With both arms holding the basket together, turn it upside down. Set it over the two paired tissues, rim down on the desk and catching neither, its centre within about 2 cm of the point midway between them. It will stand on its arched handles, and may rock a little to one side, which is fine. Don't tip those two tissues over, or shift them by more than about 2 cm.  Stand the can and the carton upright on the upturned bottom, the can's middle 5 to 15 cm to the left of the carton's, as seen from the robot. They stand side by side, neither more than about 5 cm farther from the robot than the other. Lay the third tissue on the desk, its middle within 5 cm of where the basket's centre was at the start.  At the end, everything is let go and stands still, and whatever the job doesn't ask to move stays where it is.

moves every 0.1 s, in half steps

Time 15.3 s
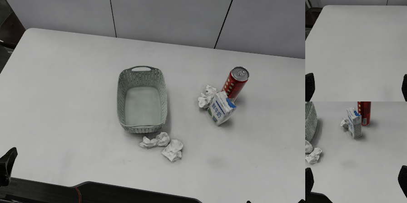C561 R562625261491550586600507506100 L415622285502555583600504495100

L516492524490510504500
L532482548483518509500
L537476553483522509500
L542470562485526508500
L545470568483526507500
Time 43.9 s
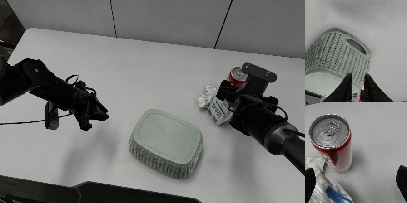C561 R568643336532569565591497458094 L469644316554584504471515594013

R467470534512484502500
R469470533512484502500
R472472529511488506500
R475474524509492509500
R477476522509494509500
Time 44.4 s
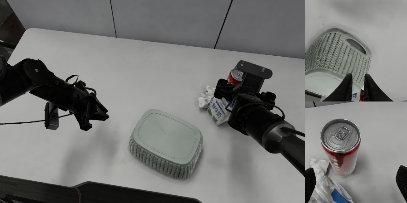C561 R566642338531567568593494464094 L469644316554584504471515594013

R479476520510496511500
R479478520510496511500
R479476520510496511500
R482480517507496509500
R489486510505498507500
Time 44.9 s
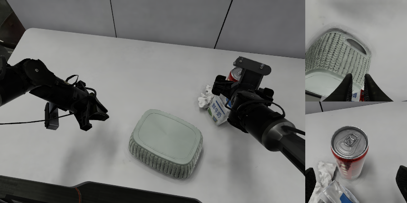C561 R564640341527566570594497466094 L469644316554584504471515594013

R496492503
hold
R502496500
R502496500
R502496500
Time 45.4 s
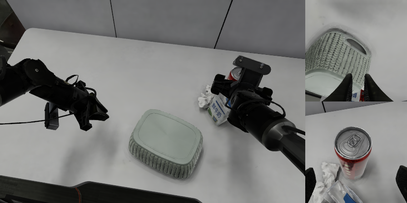C561 R563640341526566571594499466094 L469644316554584504471515594013

hold
hold
hold
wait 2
R503520522
R507538545
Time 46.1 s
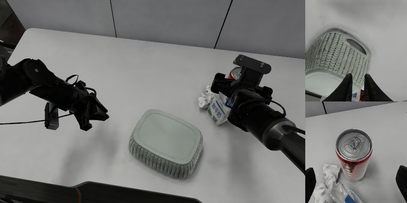C561 R563640342526565571594501466094 L469644316554584504471515594013

R510546551
R516554552
R518552550
R516542538
R512532526
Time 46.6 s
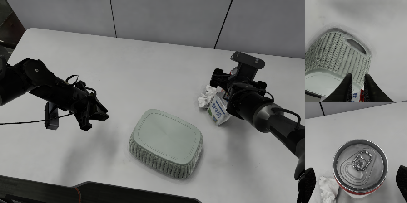C561 R565648352525566571594501466094 L469644316554584504471515594013

R511526520
R508520515499500496460
R507516507499500496460
R507512503497500496460
R504510501498500498460
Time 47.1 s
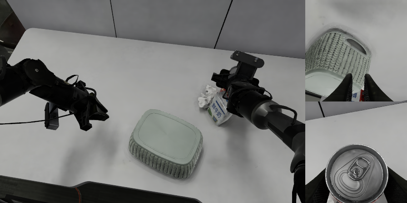C561 R566650354525565572594501466057 L469644316554584504471515594013

R502512500498500498460
R502512500498500498460
R502510500498500498460
R502502500
R502494500
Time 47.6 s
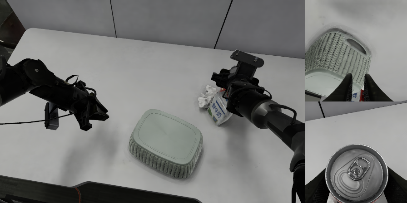C561 R566650354525565572594501466057 L469644316554584504471515594013

R504472497
R504452497
R504454497
R506458499
R507458503506502499490
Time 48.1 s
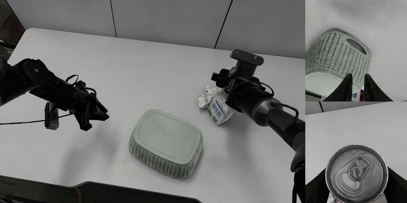C561 R565650353525569568594499467057 L469644316554584504471515594013

R505456505508500499490
R505458505508500499490
R505458505510502498490
R503464506508502501490
R503476504506502501490
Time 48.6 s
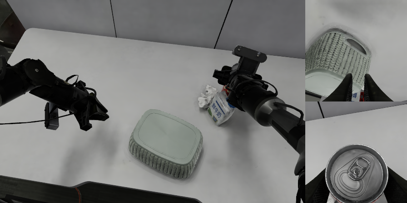C561 R566645354526567570594499466057 L469644316554584504471515594013

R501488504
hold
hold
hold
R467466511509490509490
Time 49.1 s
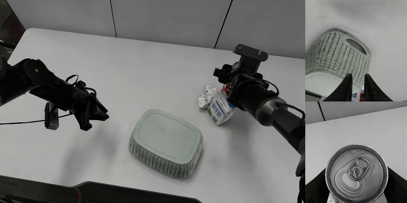C561 R566644354525566571594500466057 L469644316554584504471515594013

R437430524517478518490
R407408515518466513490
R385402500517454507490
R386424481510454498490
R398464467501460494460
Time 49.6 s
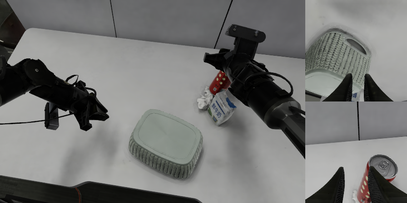C561 R552624356508557582599508485026 L469644316554584504471515594013

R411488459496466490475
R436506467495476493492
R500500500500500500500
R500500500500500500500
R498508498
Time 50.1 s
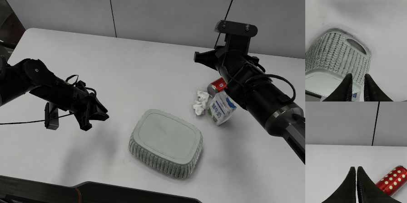C561 R543616353500553585600506497000 L469644316554584504471515594013

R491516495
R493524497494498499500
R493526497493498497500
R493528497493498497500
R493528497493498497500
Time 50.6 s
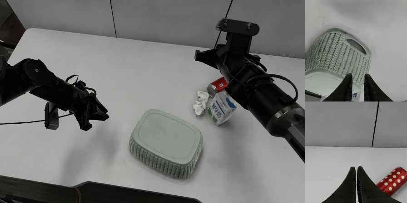C561 R543615353500552585600506497000 L469644316554584504471515594013

R493528497494498499500
R495526497494498499500
R495524497494498499500
R496518499
R498512498
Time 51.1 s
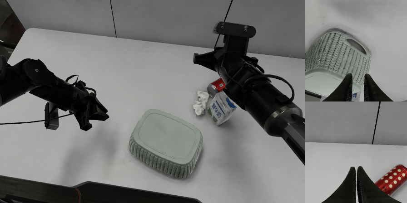C561 R543618353500554584600505497000 L469644316554584504471515594013

R498506498
hold
hold
hold
R513512508491512507500
R528528514482524513500
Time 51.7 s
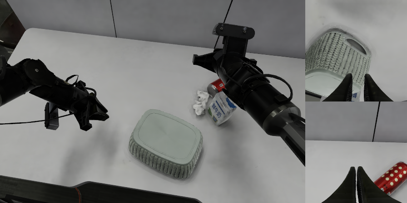C561 R543620353500557582600507495000 L469644316554584504471515594013

R543538516476532516500
R553538516473536518500
R557538517473536518500
R557538515473534520500
R555538514473532522500
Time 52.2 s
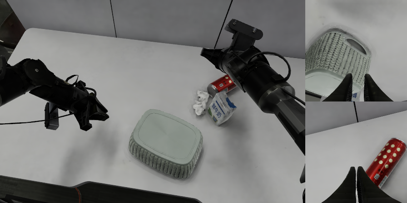C561 R550629356508571570595516472000 L469644316554584504471515594013

R553538514471532523500
R551536514471530525540
R551538514473528524540
R551538512474526526540
R549538513474524528540
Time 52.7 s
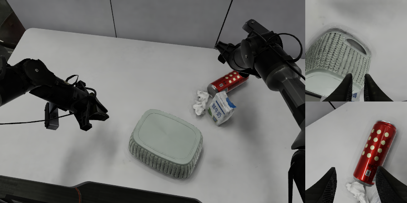C561 R560638359507585553582525449045 L469644316554584504471515594013

R548536511476522530535
R546536511476520530519
R546536511479518532506
R544536511479518534500
R531520507487512522500
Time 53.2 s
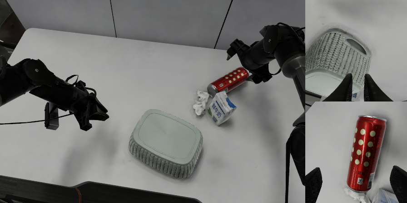C561 R569649361493593537565532431080 L469644316554584504471515594013

R527516506489508522500
R527514506491506522500
R523514506492506524500
R521508503494506515500
R519506503496504513500
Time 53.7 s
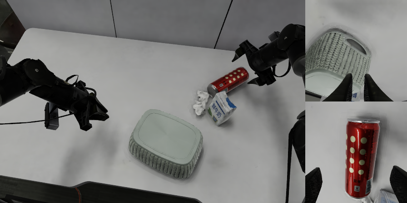C561 R573653363483593532557536426080 L469644316554584504471515594013

R517502503498502510500
R517502503498502512500
R519504503496502513500
R521504503496502513500
R519502503496502513500
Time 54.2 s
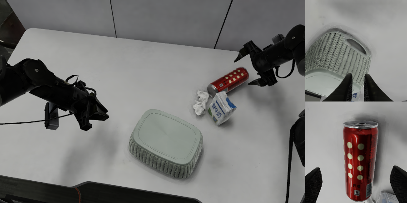C561 R575656364475592530552539424080 L469644316554584504471515594013

R514500502497502509500
R510496500
R508492499
R506490499
R506490499
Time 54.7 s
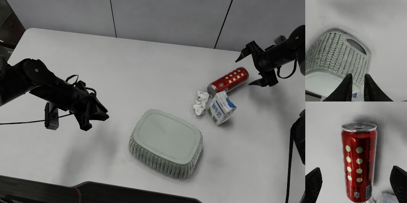C561 R576657364473592529550539423080 L469644316554584504471515594013

R506492499
R504494499
R502496500
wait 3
R495528507
R490556514
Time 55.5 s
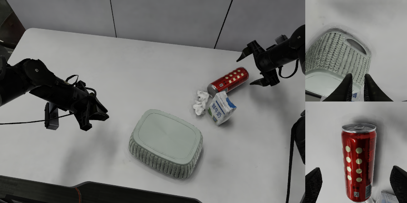C561 R577657364473592530550540423080 L469644316554584504471515594013

R485578519
R481590521
R477584520
R478560516
R482542513
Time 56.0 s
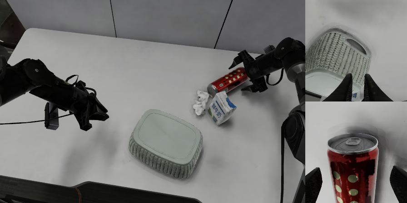C561 R575671367473592528550539422080 L469644316554584504471515594013

R486530512
R489520510502498500460
R491512509504498499460
R493504509504500499460
R493506505502500500460
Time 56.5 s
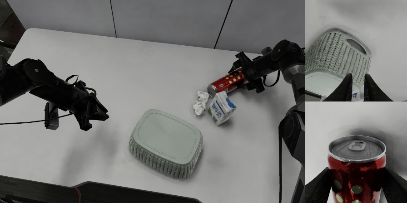C561 R574673368472592529550539423057 L469644316554584504471515594013

R493508505502500500460
R493508505502500500460
R495498505
R494490503
R496470501
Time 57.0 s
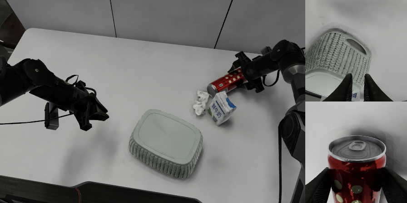C561 R574673368472592529550540423057 L469644316554584504471515594013

R496448501
R496450501
R498456502
R500464502
R503466504
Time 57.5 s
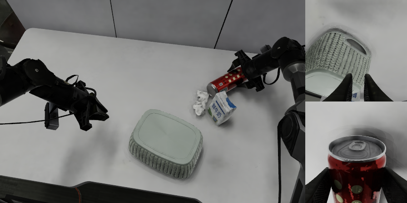C561 R573671368472592527551538423057 L469644316554584504471515594013

R503466504
R503466504
R503468504
R501472504
R501482504
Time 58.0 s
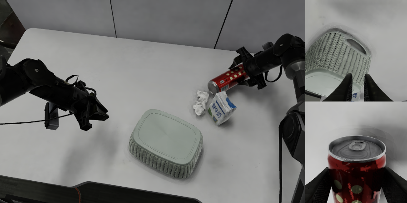C561 R573668368472592529550539423057 L469644316554584504471515594013

R500494502
hold
hold
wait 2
R494474513513496492490
R488446528528494483490
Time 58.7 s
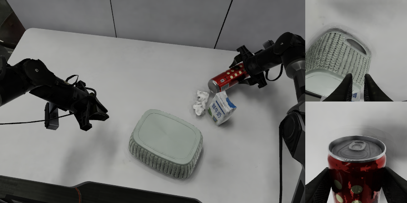C561 R573665369474591531551540424057 L469644316554584504471515594013

R479430536539490478490
R472424539544486473490
R466432532542482471490
R464440526540480469490
R458446519540478469490
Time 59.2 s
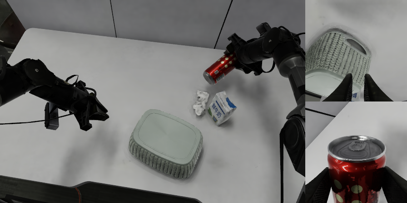C561 R565652374484584551566548442057 L469644316554584504471515594013

R456448515539478467490
R449448510539476467490
R446448506540476469490
R441446499540472471490
R437446496540470471490
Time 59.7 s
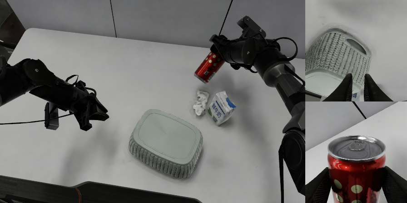C561 R553643374489574567583544466057 L469644316554584504471515594013

R433446488540470473490
R433444484541468475490
R454456491532478483490
R453456487532478487490
R448454480536476486490
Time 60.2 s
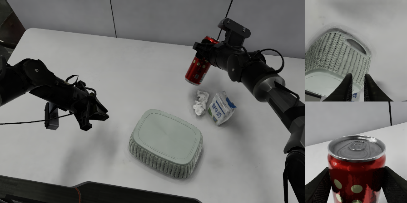C561 R541636369484562576592537489057 L469644316554584504471515594013

R454460481533478489490
R448456476535476490490
R444452468537476492490
R449454470534478495490
R448454464534478495490
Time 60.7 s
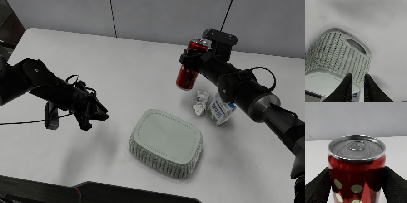C561 R530631361475551582595530510057 L469644316554584504471515594013

R447452458536474494490
R449454457534474495490
R444454452534474497490
R443454444532472497490
R444456442532472497490
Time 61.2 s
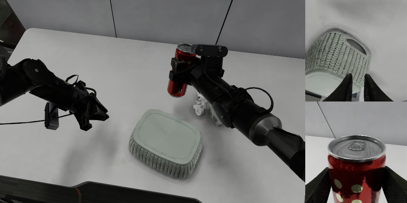C561 R520625350463539584592524530057 L469644316554584504471515594013

R446456438532472497490
R447458433532470499490
R447460433532470499490
R448460429532470499490
R448462425533468501490
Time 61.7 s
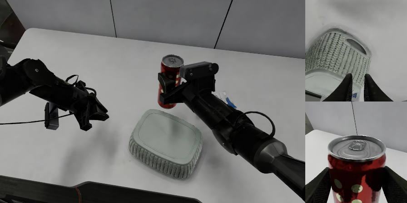C561 R511621336448528581586516549057 L469644316554584504471515594013

R452464427533470501490
R454468424533468501490
R455470420533466501490
R460472427531470503490
R460478425535466501490
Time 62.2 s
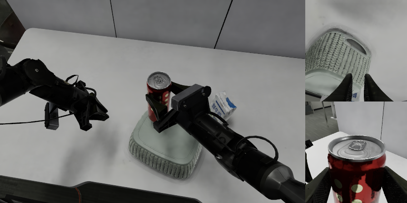C561 R503618322435519573575507565057 L469644316554584504471515594013

R459482419536464500490
R468482438531472501490
R471492444529472502490
R476500447531474501490
R482518460525480502490
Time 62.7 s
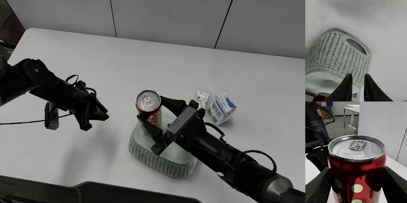C561 R498618310422509562562494578057 L469644316554584504471515594013

R488532476514488502490
R494532489509494503490
R497526494507496505490
R497518496505498507490
R497512496505500507490
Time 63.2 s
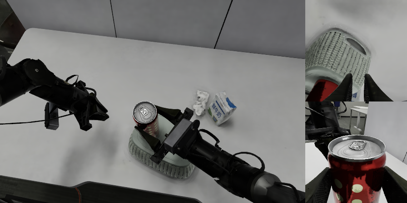C561 R496624307419507558557489581057 L469644316554584504471515594013

R499510492505500505490
R496512488
R496514486
R496516486
R498516484
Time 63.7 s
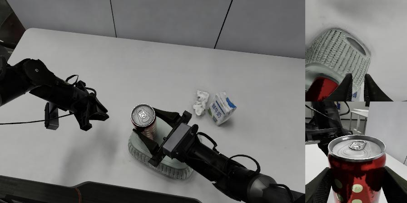C561 R495625305419505558557488581057 L469644316554584504471515594013

R498514488
R501514492
R501514494
R501514494
R501514494
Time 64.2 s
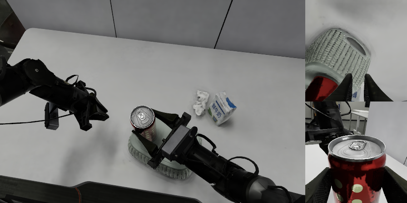C561 R494625305419505558557487581057 L469644316554584504471515594013

R503514495
R501514496
R502514498
R502512500
R502512500
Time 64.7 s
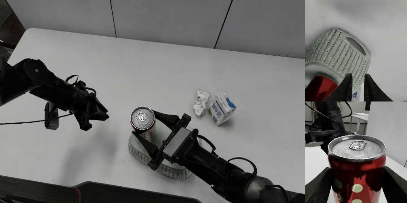C561 R494625304418502558557487581057 L469644316554584504471515594013

R502512500
R502512500
R502512500
R502510500
R502510500
R502510500
R502510500
R500508500
R500508500
R500508500
R502508500
R500508500
R500508500
R500508500
R502506500
R502506500
R500506500498500498528
R500504500498500500528
R500500500500500500522
